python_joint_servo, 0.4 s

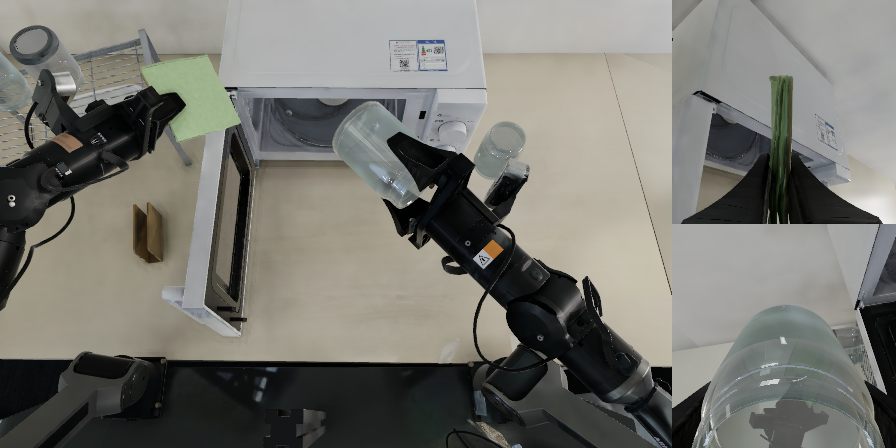R joints 41 42 -37 21 -2 78, 218 -105 393, 75 66 0, -12 12 -99, 74. L joints -10 59 -61 -38 37 -15, 308 169 387, 78 -49 -39, -1 -64 77, 7. Camera -47 -48 866, 38 2 -93, 1 -100 -2
right.servo_j([0.708, 0.726, -0.638, 0.368, -0.033, 1.370])
right.gripper.move(0.074)
left.servo_j([-0.169, 1.034, -1.067, -0.659, 0.653, -0.270])
left.gripper.move(0.007)

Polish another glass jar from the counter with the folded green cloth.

right.servo_j([0.763, 0.723, -0.557, 0.191, -0.291, 1.632])
right.gripper.move(0.033)
left.servo_j([-0.459, 1.032, -0.915, -0.883, 0.292, -0.221])
left.gripper.move(0.000)
